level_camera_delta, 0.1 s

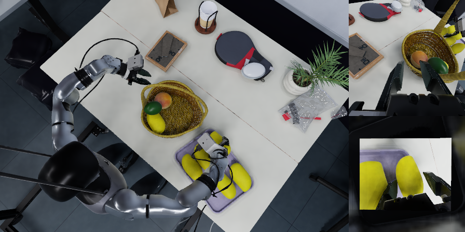R 178 1026 170, 15 83 54, 65 -49 57, 64. L -105 933 415, 82 57 -11, 3 -23 -97, 33. Camera 1075, 0 96 27, 100 0 0

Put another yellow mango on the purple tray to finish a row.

R500500500500500500500 L518511512492487498501
